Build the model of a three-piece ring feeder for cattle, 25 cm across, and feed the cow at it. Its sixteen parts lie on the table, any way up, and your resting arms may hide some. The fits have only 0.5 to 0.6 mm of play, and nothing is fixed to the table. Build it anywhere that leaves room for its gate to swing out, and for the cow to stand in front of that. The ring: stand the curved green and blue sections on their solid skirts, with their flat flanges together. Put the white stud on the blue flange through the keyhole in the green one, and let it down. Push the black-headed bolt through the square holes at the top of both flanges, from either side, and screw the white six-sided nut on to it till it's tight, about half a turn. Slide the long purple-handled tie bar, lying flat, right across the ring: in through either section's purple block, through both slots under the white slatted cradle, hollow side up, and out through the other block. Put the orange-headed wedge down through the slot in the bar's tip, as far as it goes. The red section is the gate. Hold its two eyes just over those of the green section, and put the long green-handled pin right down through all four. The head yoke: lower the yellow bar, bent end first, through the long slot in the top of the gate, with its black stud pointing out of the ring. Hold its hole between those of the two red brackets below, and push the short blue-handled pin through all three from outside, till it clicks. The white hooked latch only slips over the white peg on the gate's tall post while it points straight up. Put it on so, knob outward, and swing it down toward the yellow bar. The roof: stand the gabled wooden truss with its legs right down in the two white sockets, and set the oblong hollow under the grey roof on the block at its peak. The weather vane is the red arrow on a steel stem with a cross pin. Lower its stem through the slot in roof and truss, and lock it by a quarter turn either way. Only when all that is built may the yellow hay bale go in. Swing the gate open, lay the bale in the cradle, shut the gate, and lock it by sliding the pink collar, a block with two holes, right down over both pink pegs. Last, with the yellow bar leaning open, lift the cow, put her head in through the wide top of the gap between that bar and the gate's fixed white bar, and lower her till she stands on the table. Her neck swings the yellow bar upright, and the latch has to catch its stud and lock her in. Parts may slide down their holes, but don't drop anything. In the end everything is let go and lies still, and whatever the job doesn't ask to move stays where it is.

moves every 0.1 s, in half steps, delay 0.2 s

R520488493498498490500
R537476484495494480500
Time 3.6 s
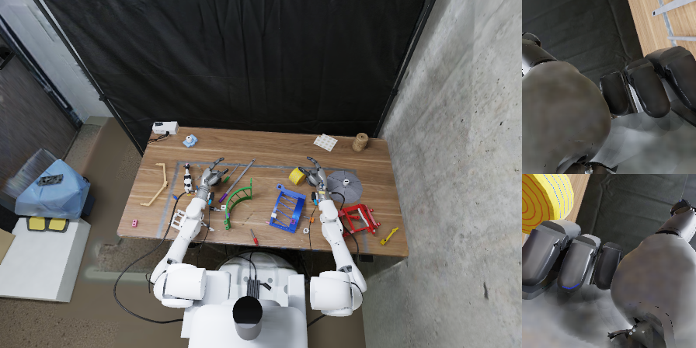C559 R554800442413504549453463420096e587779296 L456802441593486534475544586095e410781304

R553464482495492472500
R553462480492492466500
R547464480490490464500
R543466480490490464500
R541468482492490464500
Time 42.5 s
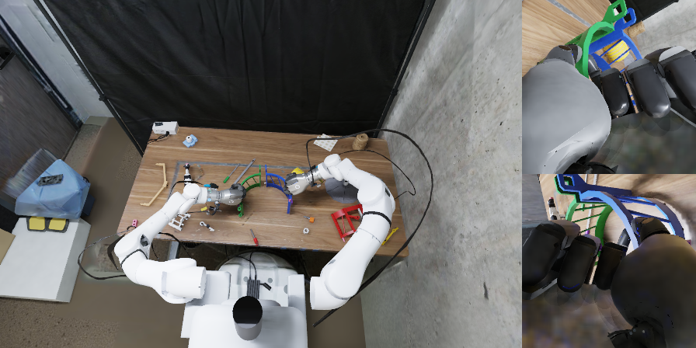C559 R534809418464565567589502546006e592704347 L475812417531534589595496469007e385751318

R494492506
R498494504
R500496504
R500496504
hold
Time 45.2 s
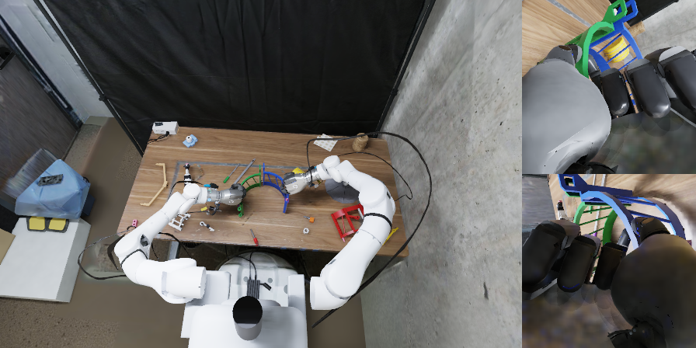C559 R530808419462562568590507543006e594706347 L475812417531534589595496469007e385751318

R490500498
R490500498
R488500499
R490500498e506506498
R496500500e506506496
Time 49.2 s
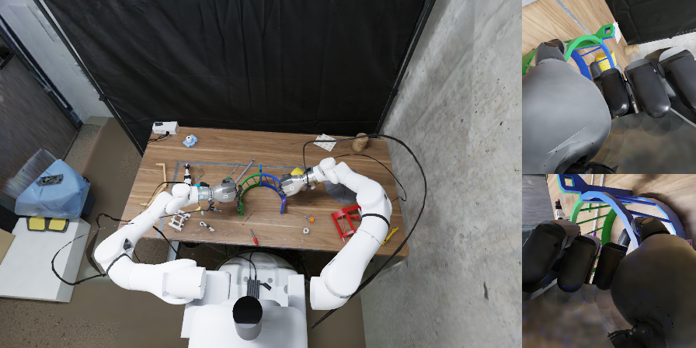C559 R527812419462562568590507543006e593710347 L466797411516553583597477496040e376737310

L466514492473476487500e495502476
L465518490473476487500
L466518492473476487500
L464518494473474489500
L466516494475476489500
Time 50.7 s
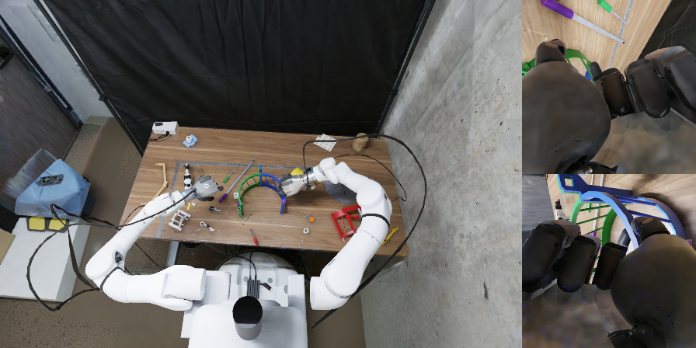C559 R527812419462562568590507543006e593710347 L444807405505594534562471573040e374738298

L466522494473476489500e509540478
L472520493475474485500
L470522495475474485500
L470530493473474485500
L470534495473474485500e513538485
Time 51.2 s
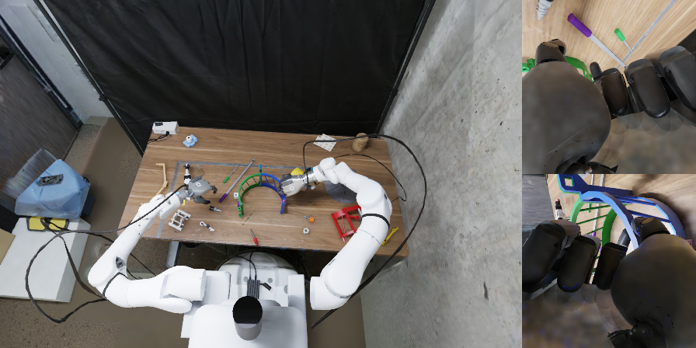C559 R527812419462562568590507543006e593710347 L437812403512599512541484590040e375744294

L476540495475476487500e515546487
L484536497481480489500
L488526501488486493500
L496524500494494496500
L500522502
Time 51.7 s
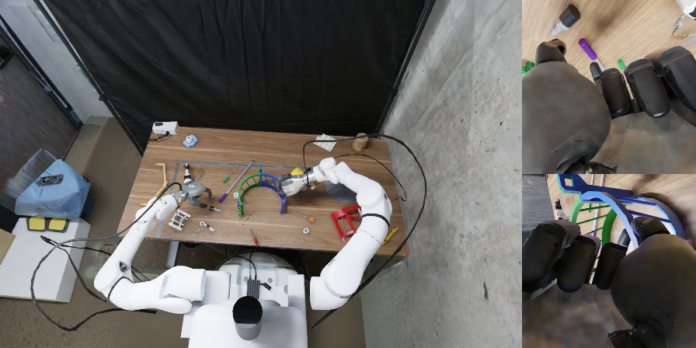C559 R527812419462562568590507543006e593710347 L432821401521598496523499597040e377750292

L504518500498498498500
L504514500
L502514502
L500516502500498498500
L502514502
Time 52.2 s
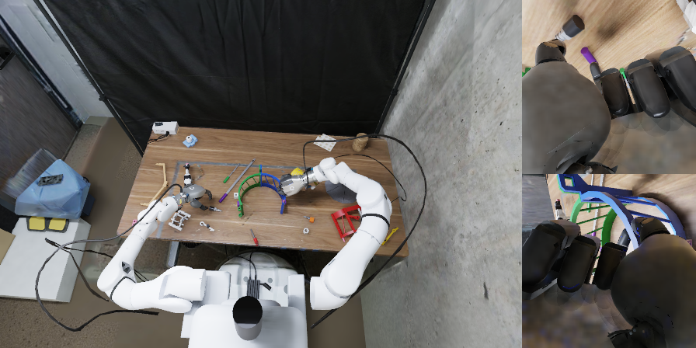C559 R527812419462562568590507543006e593710347 L432826401521598495522500598040e379752293

L502512500
L502504502
hold
hold
hold
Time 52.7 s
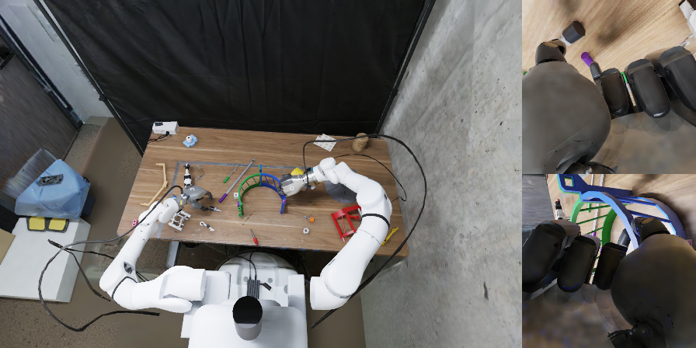C559 R527812419462562568590507543006e593710347 L433828401522597495521500598040e380754293

hold
L504516500498498500500
L508534500
L510542498
L508534500
L506524502
L506518502
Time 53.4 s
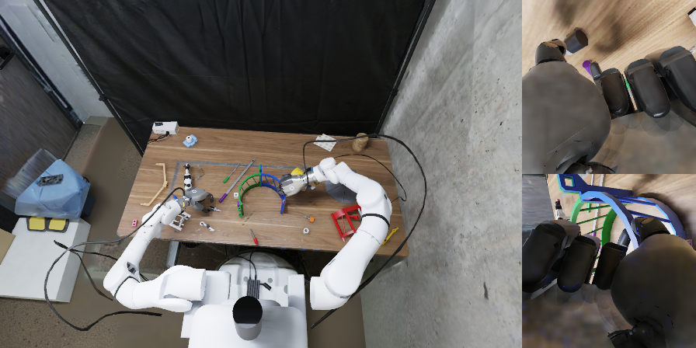C559 R527812419462562568590507543006e593710347 L434835401522597494521501598040e381757294

L506516502
L504516500500498500500
L504512500
L502512500
L504514500
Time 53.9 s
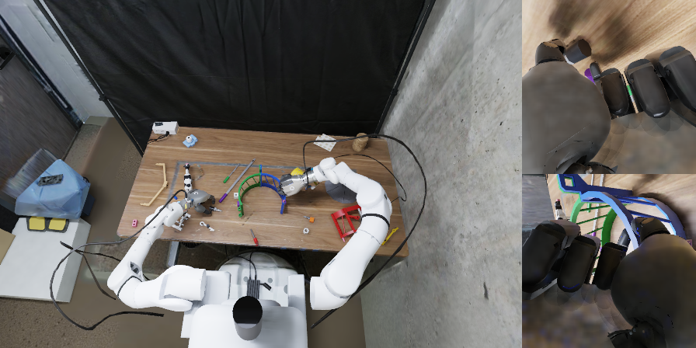C559 R527812419462562568590507543006e593710347 L435839401522597495520501598040e383759294

L502514500
L502506500502500500460
L500502500500500500460
L500500500500500500484
L500500500500500500484
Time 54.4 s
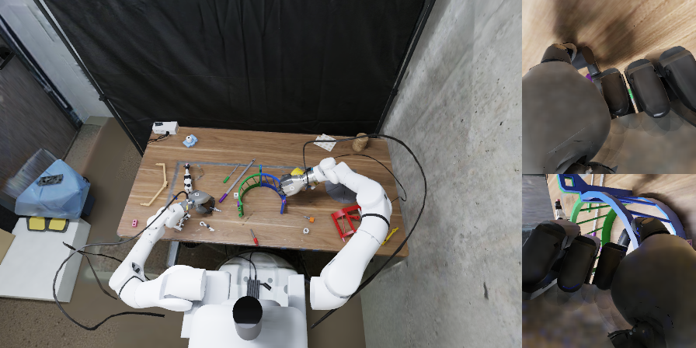C559 R527812419462562568590507543006e593710347 L436841401522597495520500598019e383760294

L500500500500500500484
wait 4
L502468502
L504438504
L509406518502496500490
L517394523500492498490
L538396536502488498490
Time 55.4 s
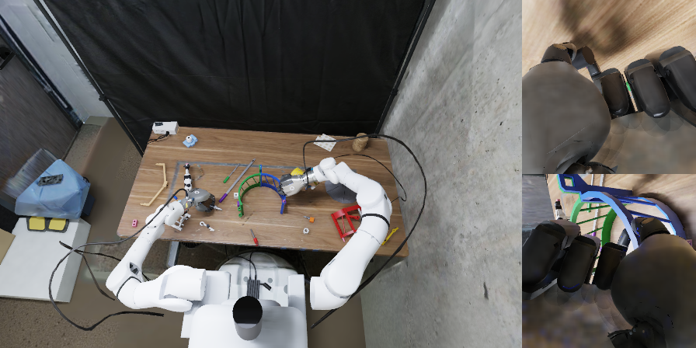C559 R527812419462562568590507543006e593710347 L437831402523597494518501598019e382758294

L550406550502488498490
L567416559502488494490
L573420571502486494490
L571434565502488494490
L565442557504490494490
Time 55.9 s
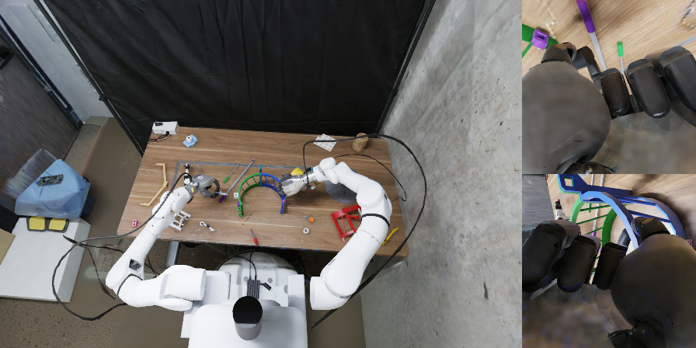C559 R527812419462562568590507543006e593710347 L448811413526596496506503600019e383758298

L556452552502490496490
L540468534502494496490
L542466534502496496490
L544468542500492498490
L554462550502490496490
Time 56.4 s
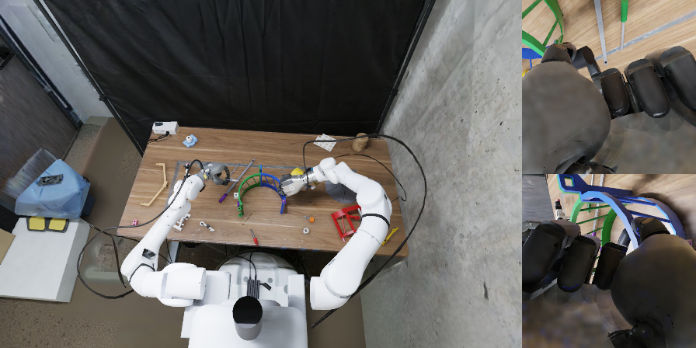C559 R527812419462562568590507543006e593710347 L460802424529596498498502600019e391764310

L538470534502494496490
L540482534500496496490
L544490546500492498490
L554488550500492496490
L546504538
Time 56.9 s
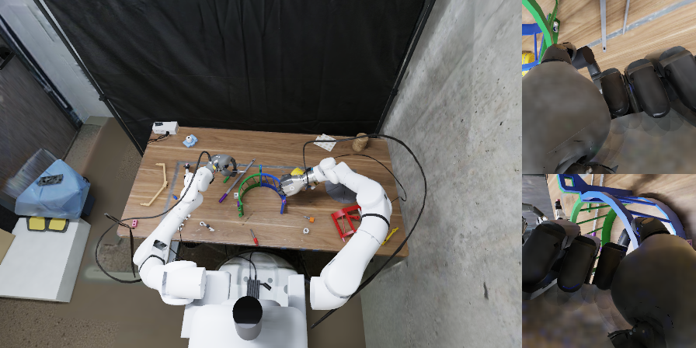C559 R527812419462562568590507543006e593710347 L470798434531595500491502600019e399766319

L531522527500496498490
L521530517
L519526513
L508514510
L510510506
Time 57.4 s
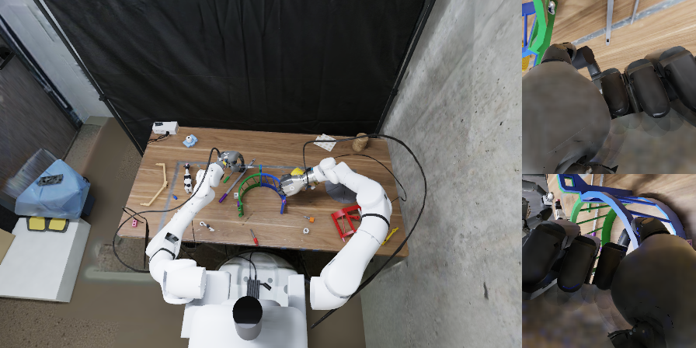C559 R527812419462562568590507543006e593710347 L478802440533594501488503599019e407768325

L512508503
L514510503
L510510504500498500490
L508510504
L510510504
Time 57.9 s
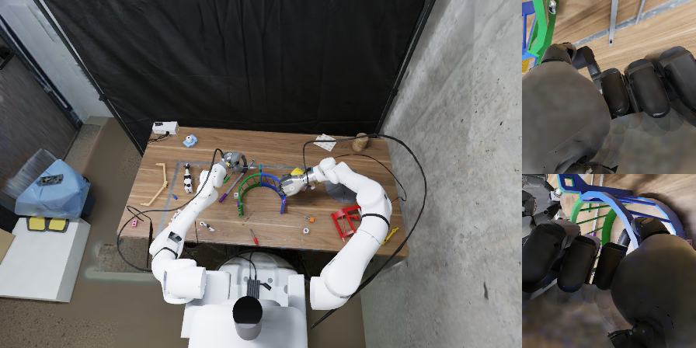C559 R527812419462562568590507543006e593710347 L481805441533594501488503599019e409769326

L508508504
L504502504
hold
hold
hold
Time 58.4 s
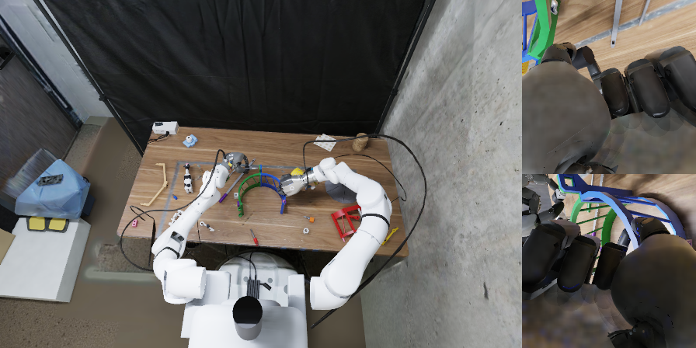C559 R527812419462562568590507543006e593710347 L483806441533594501488503599019e411770327

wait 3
L506500498504500498490
L512500495508500496490
L518504493506502496490
L520504495
L514500497
L512500499
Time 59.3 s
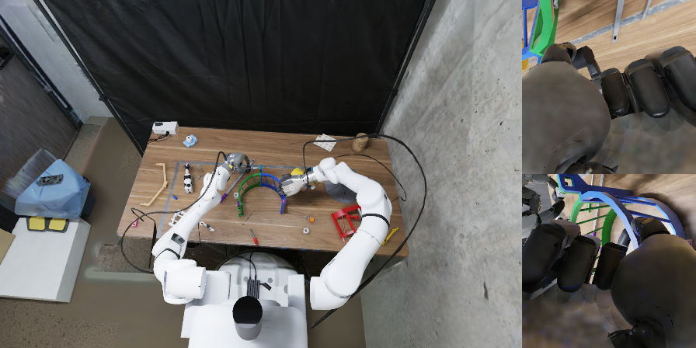C559 R527812419462562568590507543006e593710347 L485806441535594505488499599019e411771326

L512500501
L512500499
L512500499
L512500499
L510500500
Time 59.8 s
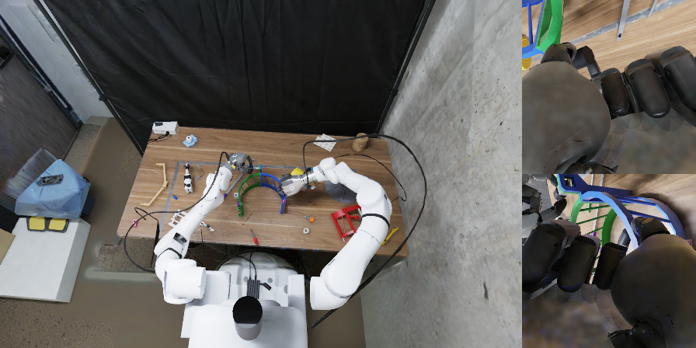C559 R527812419462562568590507543006e593710347 L488806441535593505488499599019e413771326

L506500498
hold
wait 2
L508500500
L514500501
L520500501498500500490
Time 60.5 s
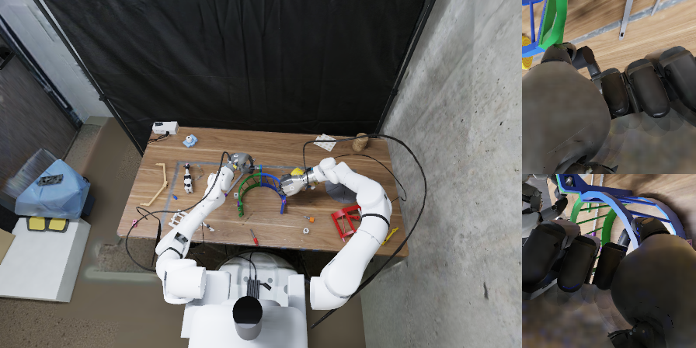C559 R527812419462562568590507543006e593710347 L489806441535593505488499599019e414772327

L518500501
L514498501
L512500499
L512500501
L512500501
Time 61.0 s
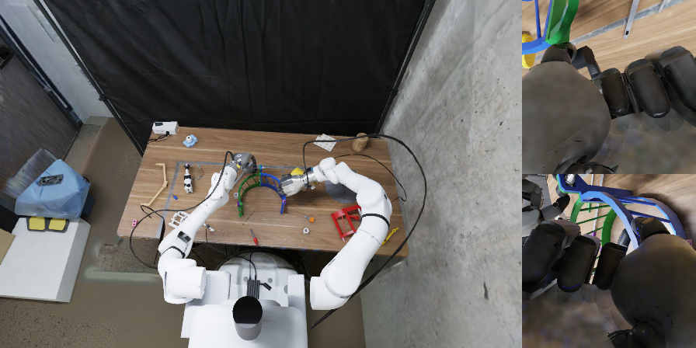C559 R527812419462562568590507543006e593710347 L493806442535594504488500599019e416772328

L512498501
L512498501498498500490
L508498500
L506498500
hold
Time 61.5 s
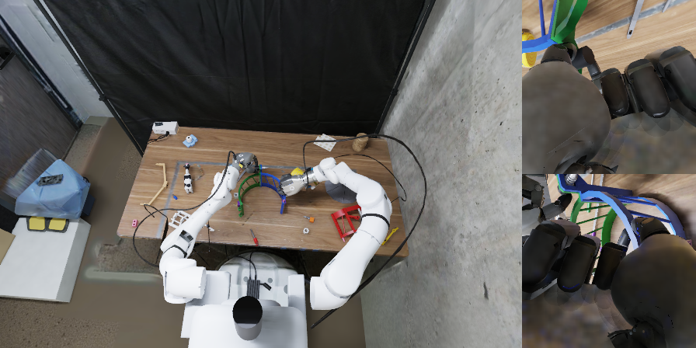C559 R527812419462562568590507543006e593710347 L495806442535594504487501599019e418772329

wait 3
R498500500500500500527
R498500500500500500527
R500500500500500500518
hold
hold
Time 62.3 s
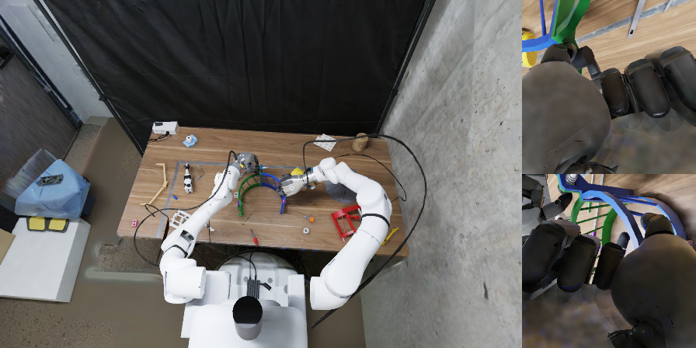C559 R527812419462562568590507543027e593709347 L496806442535594504487501599019e419772329

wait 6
R506482490
R511462479
R517444473
R519438471
R511460483
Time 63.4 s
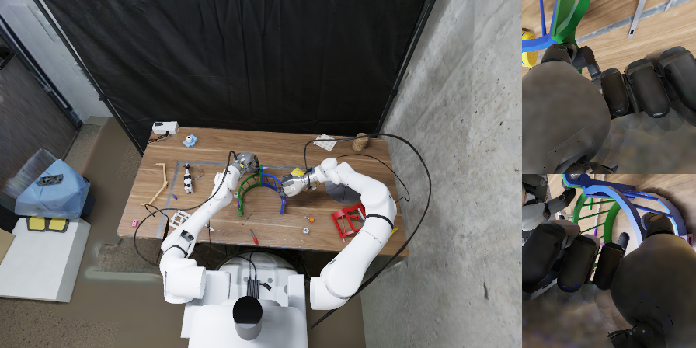C559 R529806415462563568590507543027e596706345 L496806442535594504487501599019e419772329

R504482496
hold
hold
hold
hold
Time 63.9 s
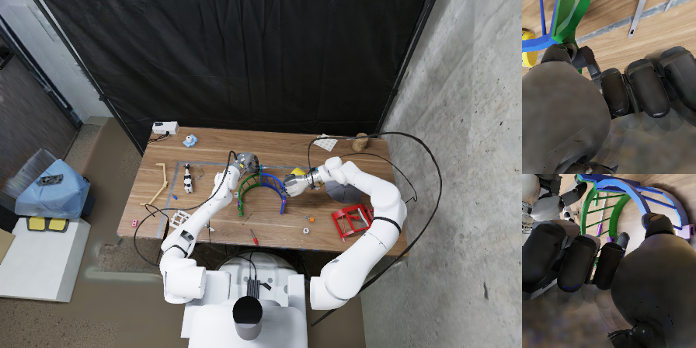C559 R530801413462562568590507543027e600701341 L496806442535594504487501599019e419772329

R502500502502500500520
R500500502502500500520
R500500500500500500510
hold
hold
hold
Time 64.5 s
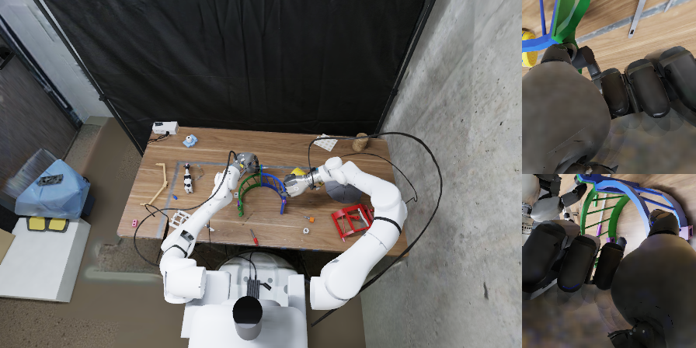C559 R531801413462562569590507543045e601702340 L496806442535594504487501599019e419772329

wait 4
R494500496498502502500e504506498
R479502487496504506500e514516491
R463504472493510512500e525532481
R454500458489514515500e537544468
R456490454487516515500e544550456
R466478457489516513500e548550446
R488472462494518506500e549546434
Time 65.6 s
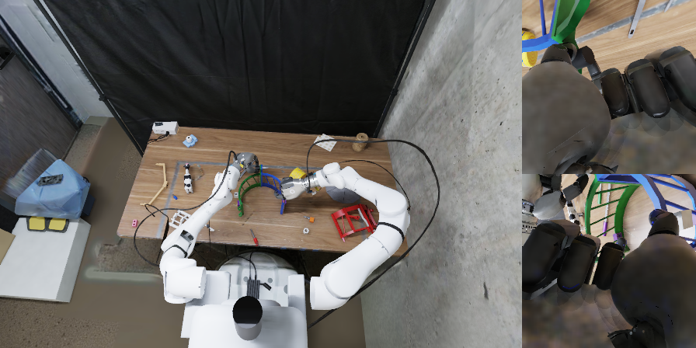C559 R524802406464564568593517533045e607707334 L496806442535594504487501599019e419772329

R514468465498518500500e551538426
R539468468502516494500e547528422
R555474473503514488500e539518424
R559480475505514486500e531508433
R551486480505510486500e522502447
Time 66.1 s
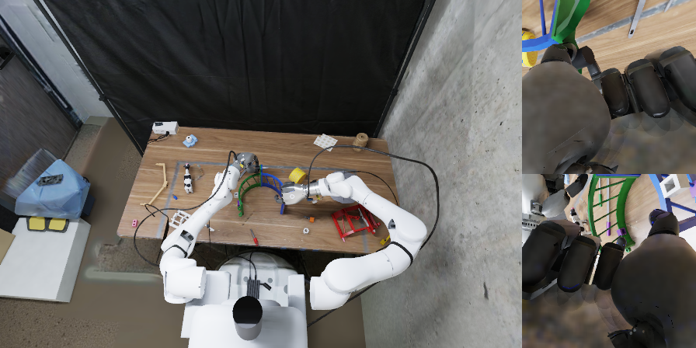C559 R530796398477567570597514519045e617715319 L496806442535594504487501599019e419772329

R533492486504506490500e513500467
R514496495e505500488
R504498498
hold
hold
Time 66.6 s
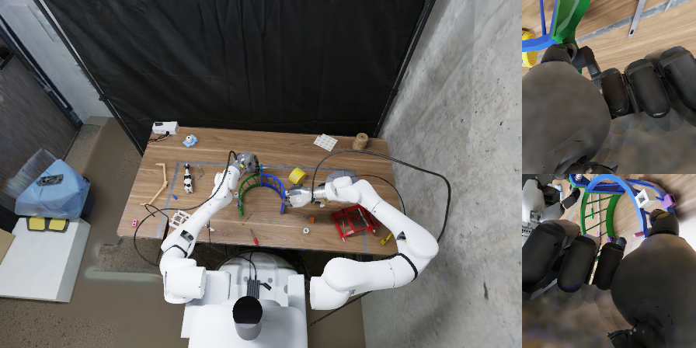C559 R537794396485566573599507514045e621716310 L496806442535594504487501599019e419772329

hold
R498502498e500502502
R496504498e500504502
R492508496e498510502
R486512495498500502500e498514502
R480516493498500504500e498518500
R478520493500502504500e498522498
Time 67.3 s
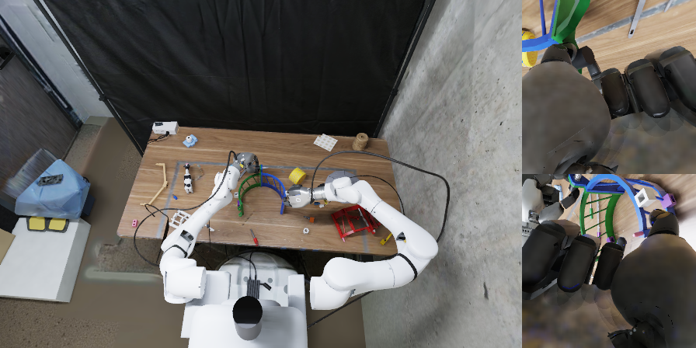C559 R536795395485567573599507514045e621718310 L496806442535594504487501599019e419772329

R476522491500504504500e498526496
R471524485e498530494
R469526483498504504500e498534492
R469526481498506506500e497536488
R471528481498508506500e497538484
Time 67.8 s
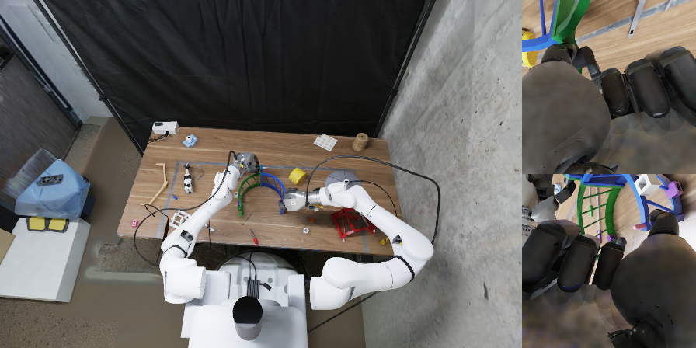C559 R530800393486566573599510510046e620724309 L496806442535594504487501599019e419772329

R471528479498508506500e497540480
R473528475498508506500e497542476
R477526473498510506500e497542470
R481526473496514506500e498540466
R485526473496516506500e498538462
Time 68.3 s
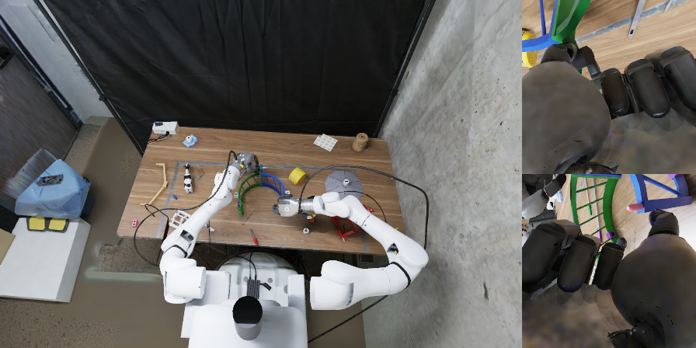C559 R524807388489566574599514502046e620733304 L496806442535594504487501599019e419772329

R491524470496516506500e498536456
R499524468494516506500e498534452
R507524468494518504500e498530448
R513524469494520502500e500524446
R519522467494520500500e499518444
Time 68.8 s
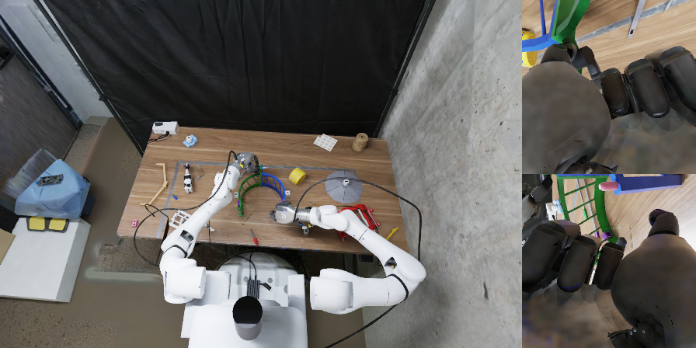C559 R524813382497569572598518487046e619741294 L496806442535594504487501599019e419772329

R524522465494520500500e499514442
R530522465494520498500e499508440
R536522462492520496500e499502442
R540518462492520496500e501496444
R544516464494520496500e501492444
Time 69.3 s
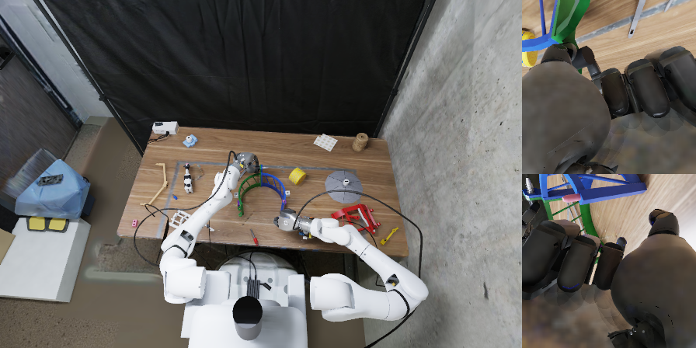C559 R530818374510573568594515469046e619744281 L496806442535594504487501599019e419772329

R544516464494518494500e502490448
R544516464492518492500e500488454
R544512464492516492500e502484458
R543510468494514494500e502482460
R541508470496512494500e500482464
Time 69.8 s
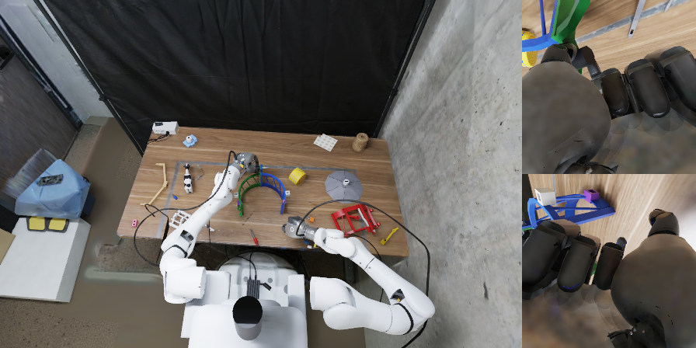C559 R541822366525576561589508454046e619742269 L496806442535594504487501599019e419772329

R537508472496512494500e501484470
R531506477496510494500e501484476
R523504481496506494500e501488484
R517502485496504496500e501492488
R510502492e500494492
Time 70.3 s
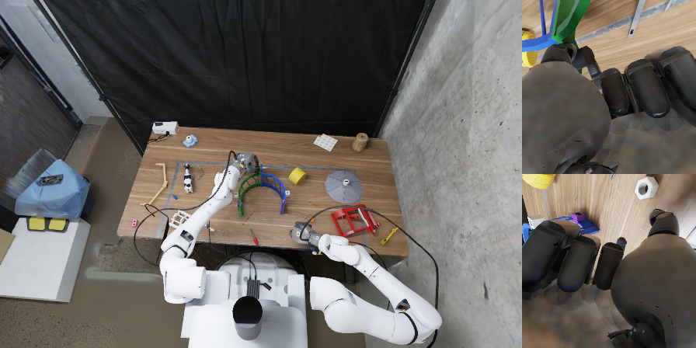C559 R550824360534576555584501446046e620738262 L496806442535594504487501599019e419772329

R506502496e500496496
hold
hold
hold
hold
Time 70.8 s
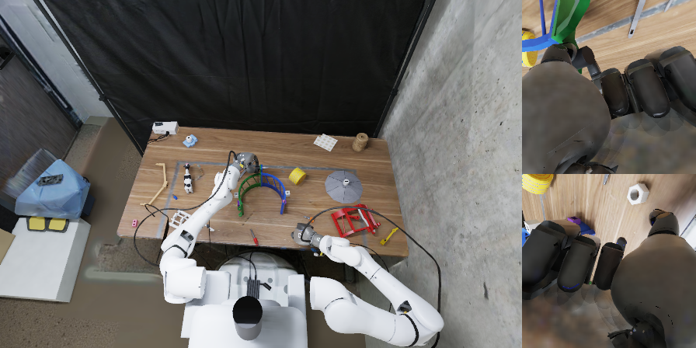C559 R551824359535577554584500446046e620738261 L496806442535594504487501599019e419772329

R504508508
R509514512
R509516512e494522500
R504510508e490528490
R502508508502502500500
R504508510
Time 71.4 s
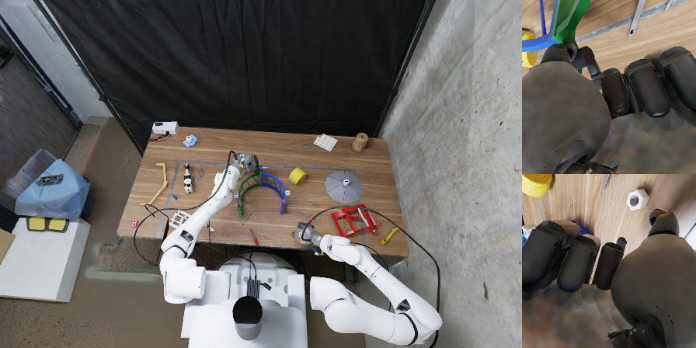C559 R552827360535577554584500446046e619739262 L496806442535594504487501599019e419772329

R504512508
R504512510
R504510508e492520498
R502506504e492518494
hold
